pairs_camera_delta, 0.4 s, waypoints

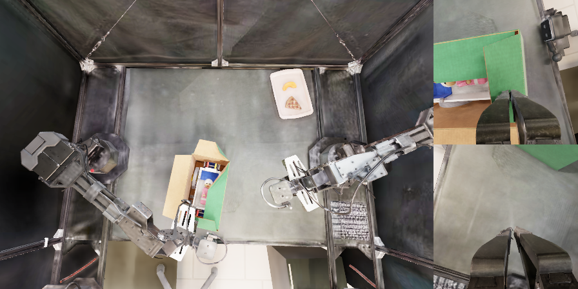R 201 131 745, -31 32 90, -35 -91 20, 0. L -68 250 767, 34 12 93, -27 96 -2, 0. Camera 987, -1 -21 -98

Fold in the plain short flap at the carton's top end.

R: position x=+3 y=-1 z=+1 rotation rx=+0.0 ry=+0.2 rz=-0.3 | L: position x=+6 y=-24 z=+47 rotation rx=+0.1 ry=-0.7 rz=-0.1
